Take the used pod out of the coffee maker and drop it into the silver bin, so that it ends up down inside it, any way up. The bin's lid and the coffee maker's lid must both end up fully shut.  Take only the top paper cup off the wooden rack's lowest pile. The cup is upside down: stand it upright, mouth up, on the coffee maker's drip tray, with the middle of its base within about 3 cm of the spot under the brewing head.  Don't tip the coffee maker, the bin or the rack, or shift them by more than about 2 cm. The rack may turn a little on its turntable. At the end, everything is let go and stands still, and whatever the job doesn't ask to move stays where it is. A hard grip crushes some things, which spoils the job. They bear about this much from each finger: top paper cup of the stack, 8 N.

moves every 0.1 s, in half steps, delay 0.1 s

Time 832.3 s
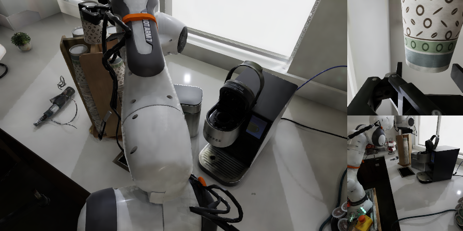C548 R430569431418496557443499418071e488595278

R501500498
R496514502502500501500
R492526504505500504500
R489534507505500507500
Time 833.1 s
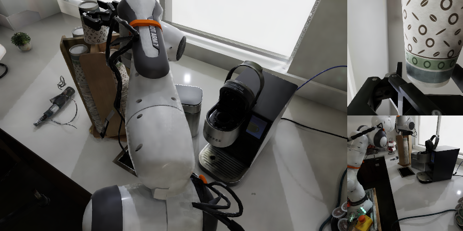C548 R429574432417491555445500417071e489597280

R493524499502502504500
R493526502
R493528502502504504500
R496524502
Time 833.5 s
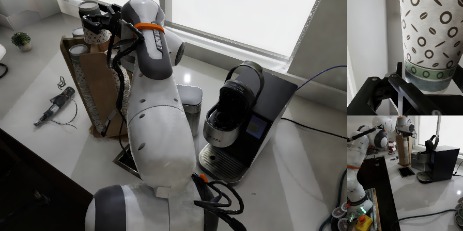C548 R428576433417488555445501417071e490597280

R497518500
R498512499
R500510497
R500508497
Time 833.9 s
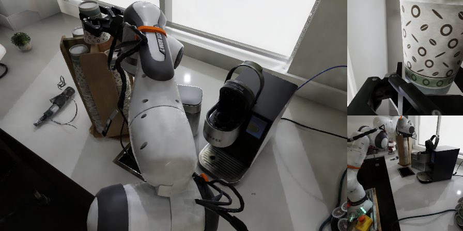C548 R428577433417486554445501416071e490598281

R500510497
R500506497
R500502497
R501498496
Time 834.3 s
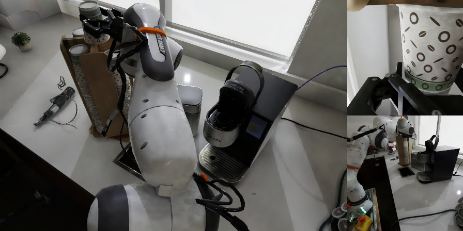C548 R428578433418487556444500417071e490597280

R501498496
hold
hold
hold
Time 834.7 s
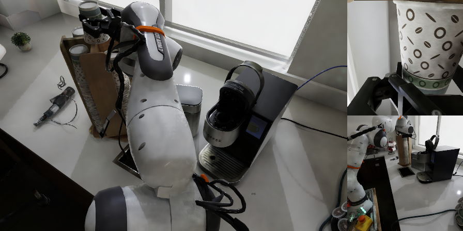C548 R428578432418487556443500418071e490596279

hold
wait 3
R500506503
R500512503
R500514503
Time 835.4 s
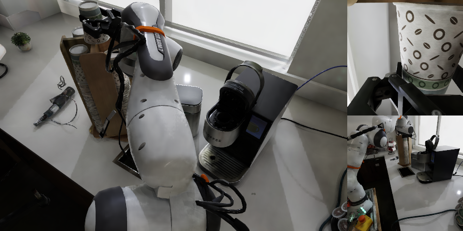C548 R428579432418488556443500418071e490596279

R500518503
R500520503
R500520503
R500520503
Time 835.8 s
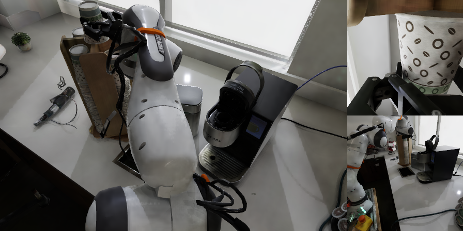C548 R428581433418488557443499418071e491596279

R500520503
R499520502
R499524502
R499530502
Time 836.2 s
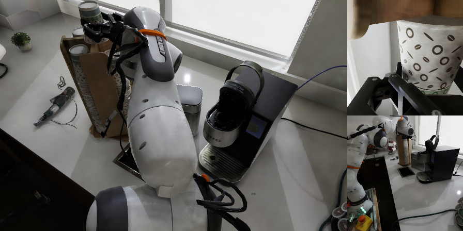C548 R428582433419487557443499418071e491596279

R500534500
R500540500
R499546502
R499548502
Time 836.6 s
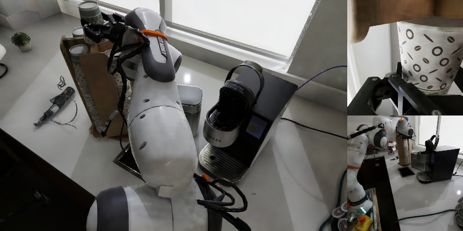C548 R428582433419486557442500418071e491596279

R500500500500500500500
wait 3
R502504501
R502506501
R502512501
R500518503
R500524503
R500530503
R500536503
R500540503
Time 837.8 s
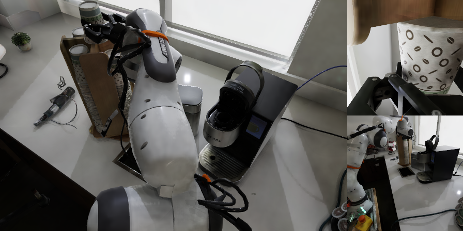C548 R428582433419485557442499418071e491596279

R500546503
R500552503
R500558503
R499564504
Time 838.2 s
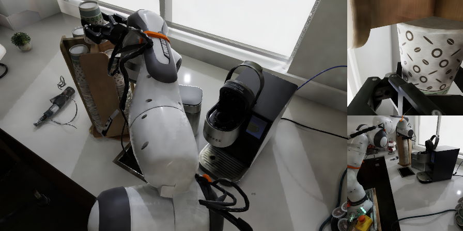C548 R428582432420483557442499419071e492596279

R499564504
R500500500500500500500
hold
hold
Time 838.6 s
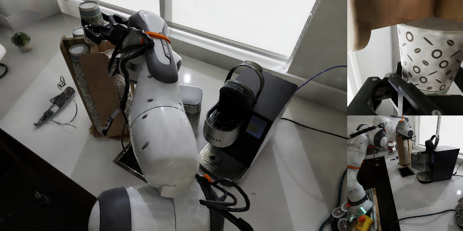C548 R428582432420483557442500419071e492595278

hold
R501486498
R503470500
R504456498
R503444497
R501456498
R499472502
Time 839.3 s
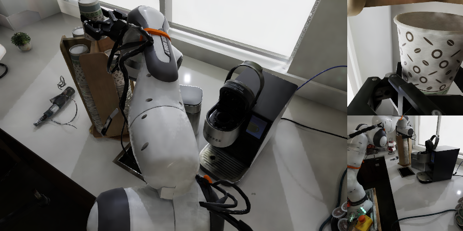C548 R429576432420482557442500419071e491595278

R497486503
R496494505
R496496505
R496496505
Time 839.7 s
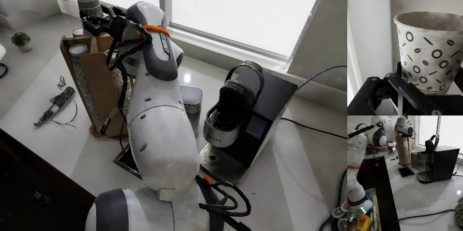C548 R429575431420483557442500419071e491594278

R496496505
R498496506
R498498506
R500500506
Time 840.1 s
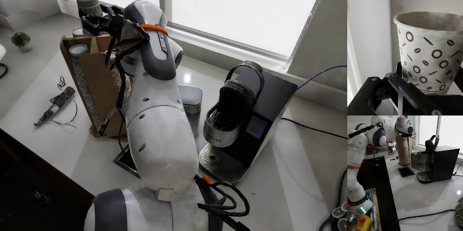C548 R429574431420484557442500419071e491594278

R500502506
R502502504
hold
hold
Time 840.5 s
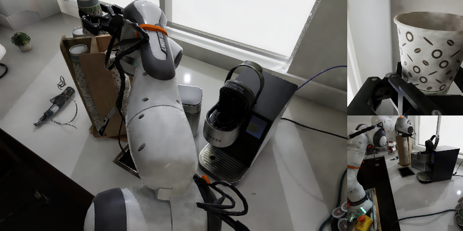C548 R429575432420483558442499419071e491595278

hold
hold
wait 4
R528494479493500502500
R556488458486500504500
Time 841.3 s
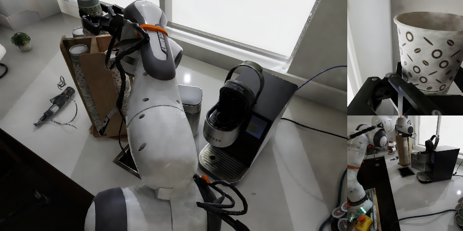C548 R429574432420483558442499419071e491594277

R581486432474498512500
R591490404465496517500
R574510382451492527500
R550534369440488534500
